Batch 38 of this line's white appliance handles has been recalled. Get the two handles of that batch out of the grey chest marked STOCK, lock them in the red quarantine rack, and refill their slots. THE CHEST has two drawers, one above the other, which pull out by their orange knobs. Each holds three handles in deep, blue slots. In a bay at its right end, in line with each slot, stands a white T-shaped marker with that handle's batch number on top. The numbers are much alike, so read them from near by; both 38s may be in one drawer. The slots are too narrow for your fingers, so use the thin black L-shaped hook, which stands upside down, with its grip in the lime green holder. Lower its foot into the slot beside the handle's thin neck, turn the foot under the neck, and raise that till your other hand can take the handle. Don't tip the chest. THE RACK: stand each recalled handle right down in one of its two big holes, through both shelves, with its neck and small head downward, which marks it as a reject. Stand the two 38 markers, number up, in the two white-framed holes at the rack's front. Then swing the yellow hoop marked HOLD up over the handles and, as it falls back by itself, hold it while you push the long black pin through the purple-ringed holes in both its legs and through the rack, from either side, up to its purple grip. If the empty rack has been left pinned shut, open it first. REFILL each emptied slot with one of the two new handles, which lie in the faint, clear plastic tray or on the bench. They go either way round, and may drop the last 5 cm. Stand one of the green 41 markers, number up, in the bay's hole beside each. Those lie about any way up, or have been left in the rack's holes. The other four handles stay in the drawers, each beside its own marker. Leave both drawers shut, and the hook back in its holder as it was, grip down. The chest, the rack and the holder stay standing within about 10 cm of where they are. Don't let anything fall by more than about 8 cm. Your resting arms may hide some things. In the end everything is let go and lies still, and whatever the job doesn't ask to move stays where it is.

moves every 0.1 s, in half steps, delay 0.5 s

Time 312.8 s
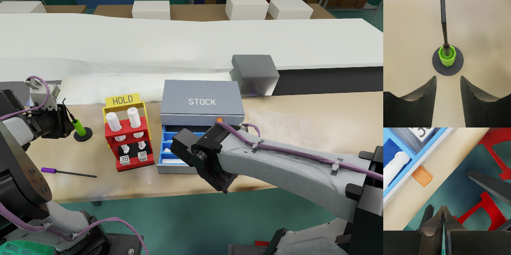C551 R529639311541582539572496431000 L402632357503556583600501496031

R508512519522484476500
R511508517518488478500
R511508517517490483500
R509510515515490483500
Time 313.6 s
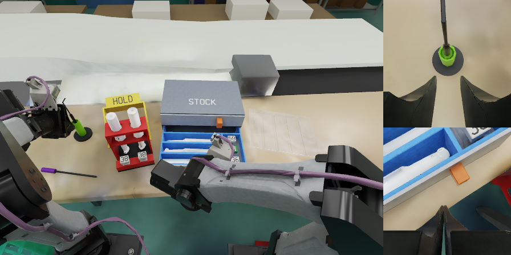C551 R520644317536563569587504451000 L402632357503556583600501496031

R516504505511494487500
R518500502509496487500
R518498502507498489500
R516498503507498489500
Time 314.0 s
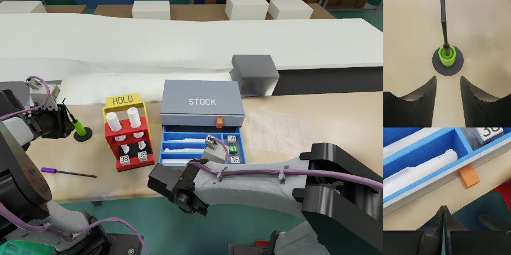C551 R518646319536559572589503454000 L402632357503556583600501496031

R516500503507498491500
R516498503507498491500
R512498501505498492500
R506496501504500496500
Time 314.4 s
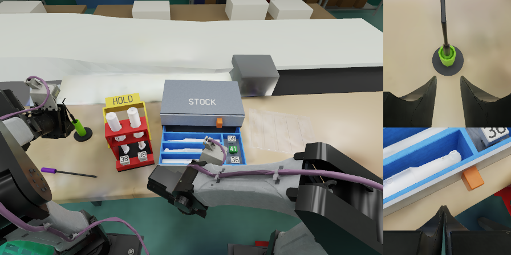C551 R518647319535557574590503456000 L402632357503556583600501496031

R504498502
hold
hold
hold
